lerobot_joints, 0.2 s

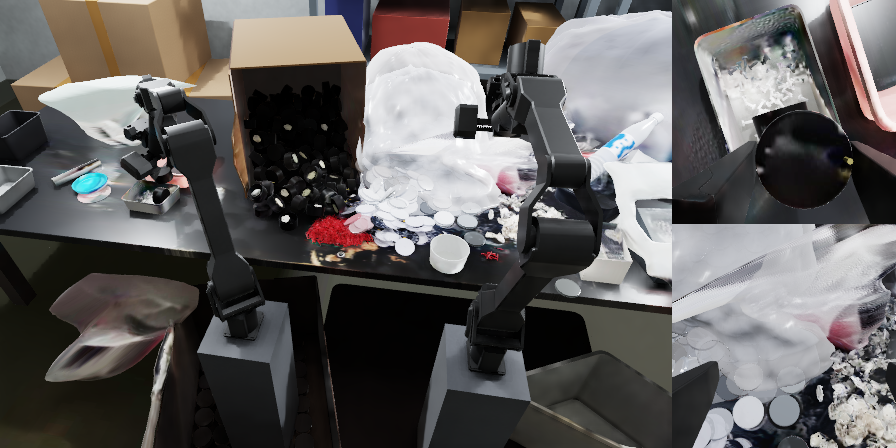R joints 1 70 74 -44 1 0, 354 -228 271, 75 -1 -66, 0 -100 2, 86. L joints 39 114 95 -51 -10 -27, 340 538 105, 15 35 -92, 92 -39 0, 43. Camera -485 -30 714, 75 12 -65, 16 -99 0
{"right_j1.pos": 0.8, "right_j2.pos": 70.3, "right_j3.pos": 73.6, "right_j4.pos": -44.2, "right_j5.pos": 1.0, "right_j6.pos": -0.3, "right_grip.pos": 100, "left_j1.pos": 38.5, "left_j2.pos": 113.8, "left_j3.pos": 95.2, "left_j4.pos": -51.4, "left_j5.pos": -10.3, "left_j6.pos": -26.7, "left_grip.pos": 49}

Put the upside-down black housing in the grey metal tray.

{"right_j1.pos": 0.8, "right_j2.pos": 70.3, "right_j3.pos": 73.6, "right_j4.pos": -44.2, "right_j5.pos": 1.0, "right_j6.pos": -0.3, "right_grip.pos": 100, "left_j1.pos": 40.8, "left_j2.pos": 121.9, "left_j3.pos": 104.6, "left_j4.pos": -53.3, "left_j5.pos": -14.7, "left_j6.pos": -36.8, "left_grip.pos": 43}
